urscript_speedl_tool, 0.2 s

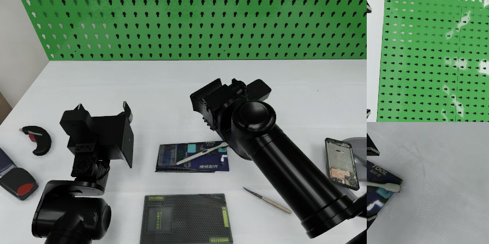R 125 498 444, 14 94 31, 54 19 -82, 75. L -205 383 458, -4 -16 99, 100 -4 4, 108. Camera 580, 0 71 71, 100 -1 0

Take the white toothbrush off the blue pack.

speedl(in_tool([-0.042, -0.007, 0.015, -0.14, -0.20, 0.15]), a=5) # right
rq_move(78) # right
speedl(in_tool([0.000, 0.000, 0.000, 0.00, 0.00, 0.00]), a=5) # left
rq_move(0) # left
